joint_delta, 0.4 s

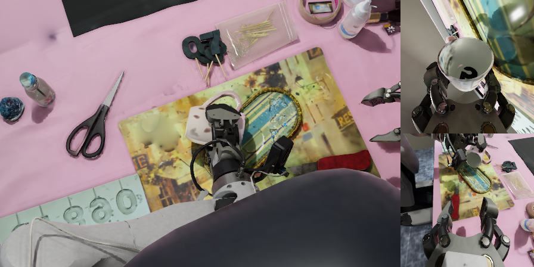R joints -26 -2 -14 -83 -76 -41 -57, 271 -354 126, 20 88 -44, 97 -23 -1, 65. L joints 27 -94 26 -83 96 5 -80, 378 -97 71, 84 -15 -53, -45 38 -81, 81. Camera 183 12 1005, 20 -8 -98, -38 -93 0

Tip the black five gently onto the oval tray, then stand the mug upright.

R500500500500500500500499 L521460503549530442455458
